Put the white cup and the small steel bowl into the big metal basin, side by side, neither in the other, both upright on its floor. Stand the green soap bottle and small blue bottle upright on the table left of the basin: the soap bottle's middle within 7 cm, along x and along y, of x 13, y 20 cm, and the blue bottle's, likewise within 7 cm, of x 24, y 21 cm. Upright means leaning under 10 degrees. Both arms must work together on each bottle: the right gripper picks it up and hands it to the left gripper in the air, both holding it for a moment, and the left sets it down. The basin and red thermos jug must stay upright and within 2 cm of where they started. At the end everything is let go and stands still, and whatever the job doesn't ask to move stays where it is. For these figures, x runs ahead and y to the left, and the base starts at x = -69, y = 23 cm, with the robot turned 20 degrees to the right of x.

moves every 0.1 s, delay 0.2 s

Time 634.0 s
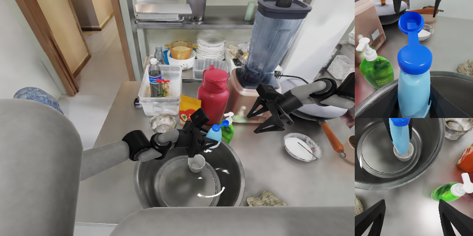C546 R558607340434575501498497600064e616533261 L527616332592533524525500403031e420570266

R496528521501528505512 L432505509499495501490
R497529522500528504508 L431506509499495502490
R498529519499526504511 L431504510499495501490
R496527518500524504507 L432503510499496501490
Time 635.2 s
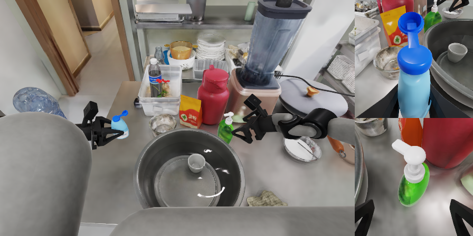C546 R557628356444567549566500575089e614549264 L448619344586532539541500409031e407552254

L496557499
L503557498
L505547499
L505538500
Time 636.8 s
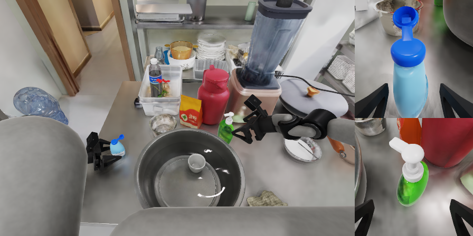C546 R557628356445567549567500574089e614549264 L440654345586531541543500410061e426583264

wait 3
L493495497
L486489493
L475480488
L470475484
L473461486
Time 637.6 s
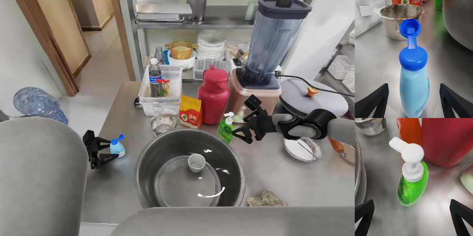C546 R557628356445567549567500574089e614549264 L437649344586530541543500410061e422581262

L480450489
L495453501494492503500
L505460512489484505500
L520481519486481504500
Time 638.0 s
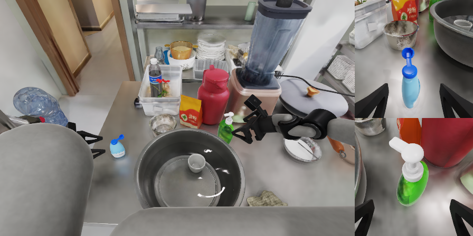C546 R557628356445567549567500574089e614549264 L430633340586530542544498410061e411566254

L524497526485478505500
L530506528484477504494
L535506526484478502494
L534503530486477503494
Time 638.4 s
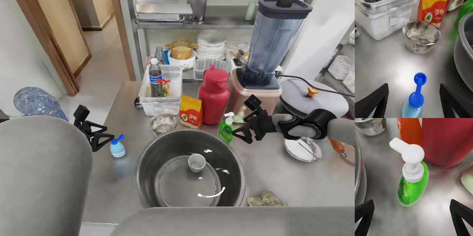C546 R557628356445567549567500574089e614549264 L439628348569546556569483429060e406549253

L536503530486478503500
L538505528485478502500
L539505528485478502500
L538509530487481501500
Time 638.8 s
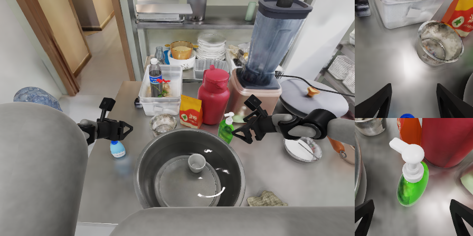C546 R557628356445567549567500574089e614549264 L451632359546563563589473462053e410553260

L533514531489484501500
L522515525494491501500
L516512519499497500500
L503506511e509500510
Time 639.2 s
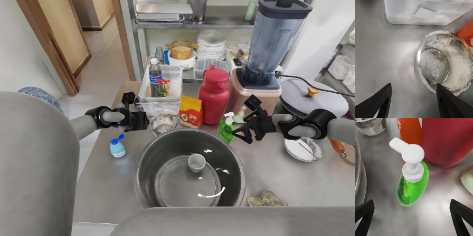C546 R557628356445567549567500574089e614549264 L465637369529575559595470490053e420564271

L499501504e502495505
L498497503
L497498503
L498499502
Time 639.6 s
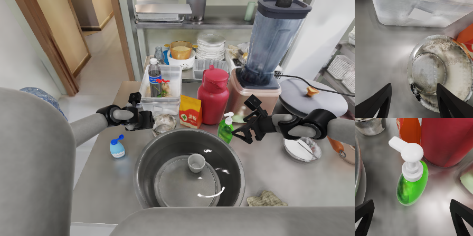C546 R557628356445567549567500574089e614549264 L467640372528576559595471492053e424567276

L498499502
L498499501
hold
hold
hold
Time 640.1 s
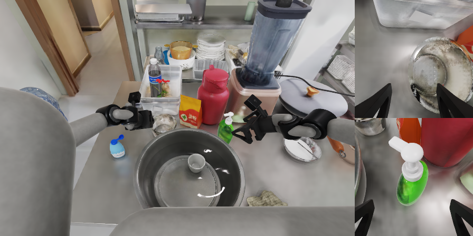C546 R557628356445567549567500574089e614549264 L467640373528576559595471492053e424567276

hold
R495505504 L502505505
R491511508 L504510510
R485516513 L508515514500500500494
R482519515 L511516517500500499494
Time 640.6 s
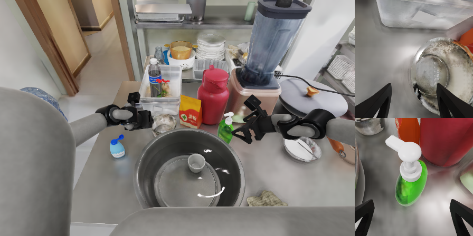C546 R557630357445567549567501574089e613551265 L466642374527576559596471493053e425567277

R482518514 L511516516500501500494
R482516511 L511514513
R485513509501498500496 L510511511500501500495
R488510509 L508510510
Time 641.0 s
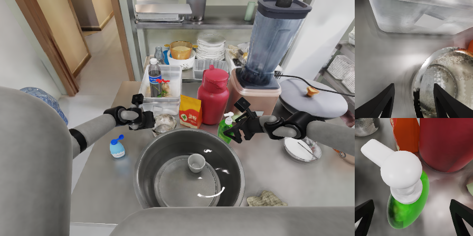C546 R551637363445567550568501574089e608559269 L468648380527576559596471493046e432571281

R492505505 L506505506
R495501501 L505501502e503497504
R497499500 L502499501
R498499499
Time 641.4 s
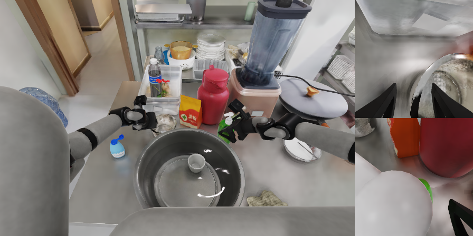C546 R548640366445567550568500574086e605564272 L470652383527576559596471493041e437573284

R498500499
R498500499
R498499500
hold
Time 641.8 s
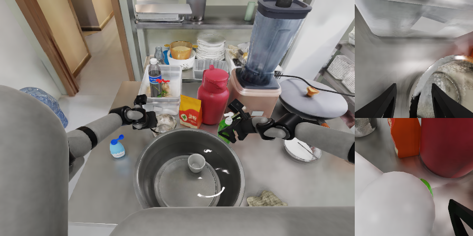C546 R548640366445567550567500574086e605564272 L470652383527576559596472493041e437572285

hold
hold
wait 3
R500500500500500500460 L500500500500500500460
R500500500500500500460 L500500500500500500460
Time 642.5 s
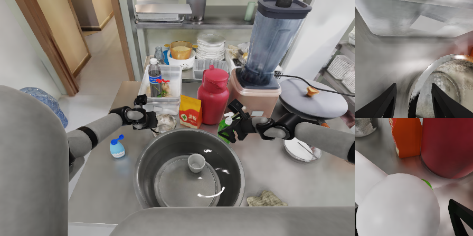C546 R548640365445567550567500574086e605564272 L470652383527576559596471493041e437572285

R500500500500500500460 L500500500500500500474
R500500500500500500460 L499500500500500500490
R500499500500500500460 L499500500500500500490
R500500500500500500460 L499500500500500500490
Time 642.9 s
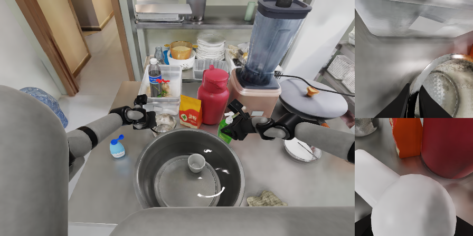C546 R548640365445567550567500575047e605564272 L471652383528576559595471493011e437572285

R501500500500501500460
R500490500 L497489499
R500481500 L495479497
R499462501 L492459498
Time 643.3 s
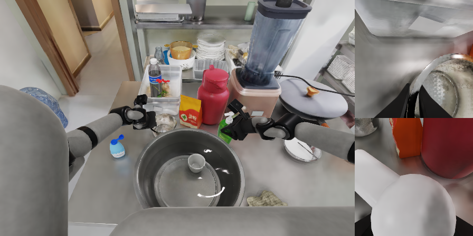C546 R548640365445567549567500575047e606563272 L471651383528576559595471492010e437571285

R503444507 L492443501
R503430509503500499490 L495430503
R502426507503499499490 L498427500502501501490
R502438496503489500490 L511444478501510501490e476458489
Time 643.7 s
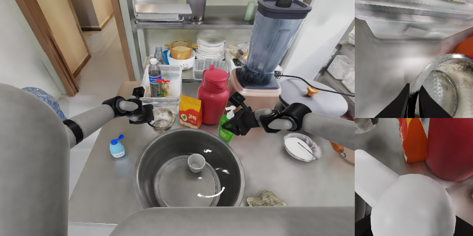C546 R546628363444568547566503575047e609556270 L470636381529576558595470493010e429565282

R501449486503479500490 L520460460502517501490
R501472477502474499490 L527482446501520500490
R499486475502472500490 L528494442500521500490
R498493474501471500490 L528497442500522501490e487476482
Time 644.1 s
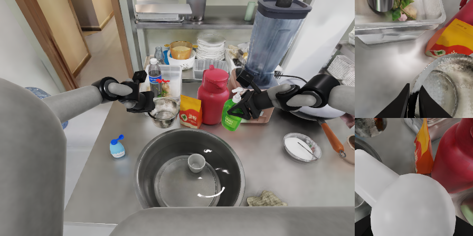C546 R546608359436568536550502587047e613542268 L477617369538575554593470477010e420551277

R499494474501472500490 L529496443501523501490e490477485
R499493475502472500490 L530493445502523500490
R499493475502472501490 L531490448502522499490
R498494476501472501490 L531497445501522500490
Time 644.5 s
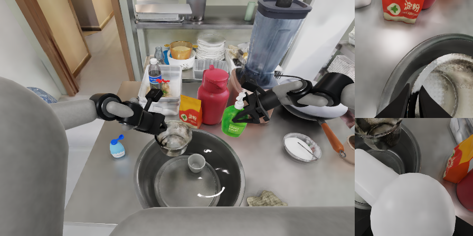C546 R545606347426567506510502600047e614540266 L490618343552577537580470448010e415544270

R498495475501472500490 L532501443501523500490
R494494476501473501490 L525519455501521499490
R494493478501474502490 L519537467500519499490
R496494485501481501490 L509552483500514500490
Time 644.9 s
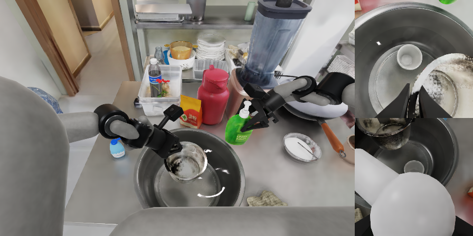C546 R546605335430568476470502595047e613542267 L502619321562576520560471425010e413542267

R498496490501488501490 L509553492500511499490
R498496496501494501490 L506546499500507498490
R499496501 L506538498500505498490
R499496502 L507525498500503498490
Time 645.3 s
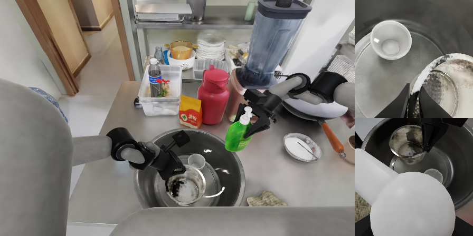C546 R545604329437567460448502586047e612544269 L504640315564577508545472415010e416553269

R499496502e498492502 L507517500
R499496502e498492502 L506506501
R499494503 L505499502
R498494504 L502498503501500500520
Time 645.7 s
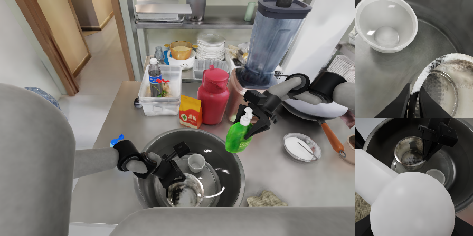C546 R545605328438567459447503585046e611544270 L505651314565576505542470414010e419560270

R497497500 L501498503501500500520
R497499499 L501498503501500500516
L500499502
hold
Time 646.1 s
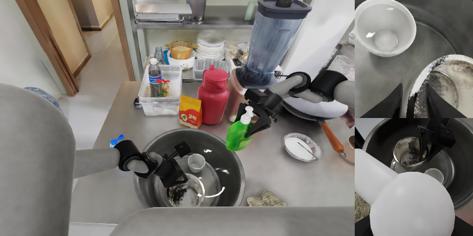C546 R545604329438567459447502585046e611543270 L506651314565576505542470414028e419560270

hold
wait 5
L495492499
L490484499
L489469503503501497507
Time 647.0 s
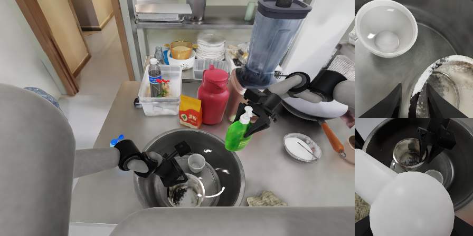C546 R545604329438567459447502585046e611543270 L506650315565576506541471414028e419560270

L492458505505502493507
L512454510511504486520
L528456515515506482517
L538457516517508480525
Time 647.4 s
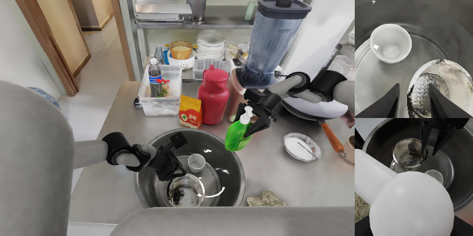C546 R544604329438567459447502585046e611543270 L504637317571570510537474411038e415553267

L540457516517508480517
L537461514515507481521
L534465512513506482514
L523477508509504488513
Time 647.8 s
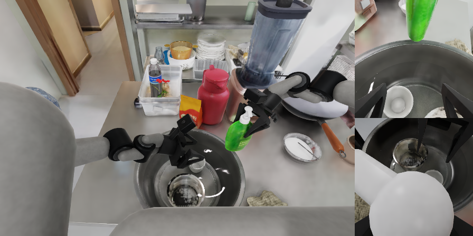C546 R544604329438567459447502585046e611543270 L519618325588544516523490403068e416554268

L517484505507503492506
L508493502503502496500
L502499500
hold
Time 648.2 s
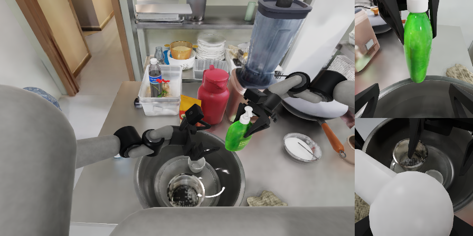C546 R545604329438567459447502585046e611543270 L528608328595527516517500401083e418560270

hold
hold
hold
hold
hold
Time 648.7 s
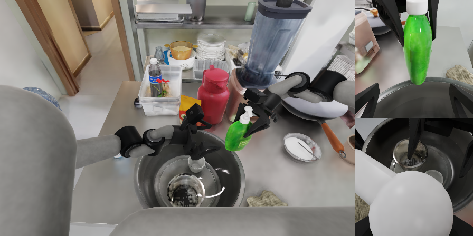C546 R545604329438567459447502585046e611543270 L528608328595526516516500401083e419561270

L509503500
L518505500498499502500
L530506501498499503500
L535508501498499503500
L533506504500499502492
L528506504500499501492
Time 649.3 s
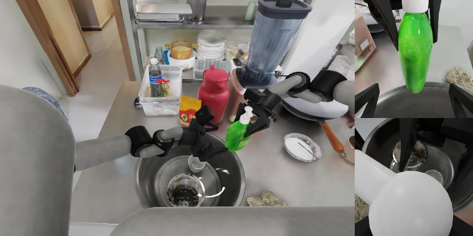C546 R544604329438567459447502585045e611543270 L536611328595529515517497401083e423565273

L523506504500499501489
L520506503500500501494
L512504501
L504502500
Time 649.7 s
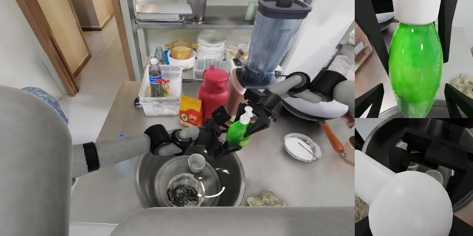C546 R545604329438567459447502585045e611543270 L547613330594530515517497402071e430570278

L500502500501499500460
L499502500501499501460
L499502500500499501460
L500501500500499501461
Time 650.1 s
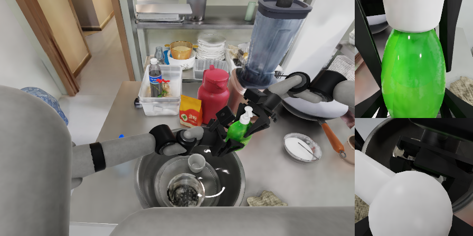C546 R544604329438567459447502585045e611543270 L549614330594530515517497401047e432572279

L500501500500499500461
L500501500500500500461
hold
hold
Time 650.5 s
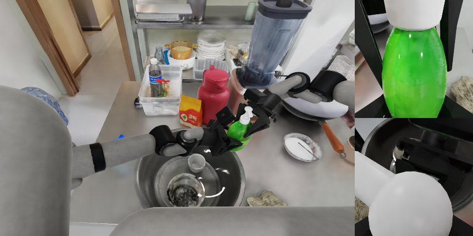C546 R545604329438567459447502585045e611543270 L549614330594530516517497402039e432572278

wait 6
R501499500500500500532
R501499500501500500532
R501500500501500500528
R500504497499500499508 L502494500
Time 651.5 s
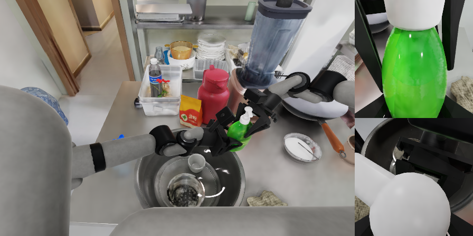C546 R544603329437567460447501585058e611543270 L548615330594531516518497402039e432572278

R500504497 L504491501
R501504498 L503492501
R501503498 L502494501
R506499502 L491496500
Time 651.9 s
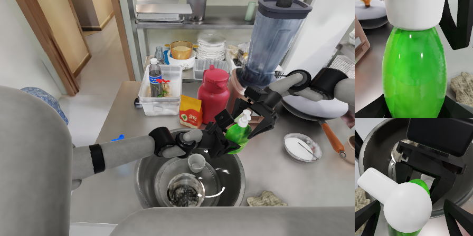C546 R544602330437567460447500585075e611542270 L548616330593532516518496402039e432572278

R511497506 L481498498
R521492513500500500508 L462500496500499501490
R528486517500500501508 L449503494500498501490
R529485518500500500510 L439504492500496501490
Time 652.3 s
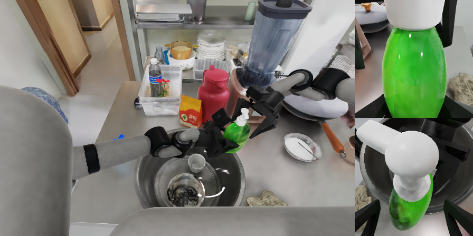C546 R547602331438567461447501585076e611542271 L544614329594530515517497401039e428569276

R527485517500499500507e494494510 L435506491499495502490
R519487514500499501506e493493510 L433506489498496502490
R513488511 L432506488498496501490
R505493505 L433506488498495501490
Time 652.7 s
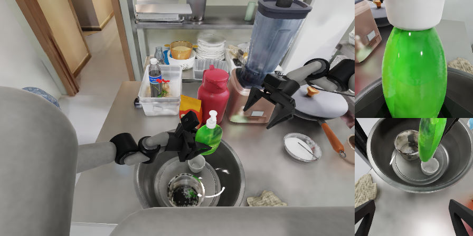C546 R559598338437567461448501586088e610542273 L521614326593530520521499402039e416558266

R500496502 L433506488498495501490
R501498500 L433504489498495501490
R500498500e496491504 L431506490498494502490
R500498500e496489504 L430506490499494502490
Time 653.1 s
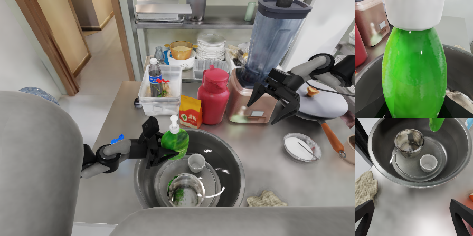C546 R561596340437567461448501585089e609540274 L496613321592529524526499403039e409545256

R500496502 L431505490499495502490
R499495503 L431504490499495502490
L431504490499494502490
L434513490499494502490
